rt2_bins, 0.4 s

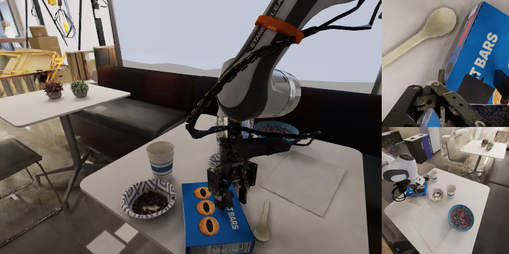R 479 137 51, -15 27 -95, 43 89 18, 66. Camera 331 519 444, 53 -74 -42, -82 -57 -1

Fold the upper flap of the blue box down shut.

0 128 126 122 130 127 129 63
